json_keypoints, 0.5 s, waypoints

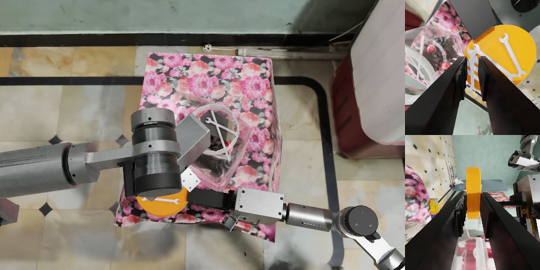R 341 -55 216, 18 98 -2, 2 2 100, 19. L 382 -21 241, 0 0 -100, -71 70 -1, 16. Camera 240 -89 917, 31 3 -95, 1 -100 -3
{"right": {"points": [320.0, -172.9, 218.0, 341.0, -55.2, 195.9, 341.6, -54.5, 235.4]}, "left": {"points": [381.7, -21.0, 361.1, 369.5, -8.6, 241.0, 395.1, -34.1, 241.2]}}

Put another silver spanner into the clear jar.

{"right": {"points": [320.1, -172.9, 217.2, 341.2, -54.9, 205.6, 341.4, -54.7, 225.6]}, "left": {"points": [382.1, -21.2, 361.1, 374.7, -14.0, 241.1, 389.8, -28.7, 241.1]}}
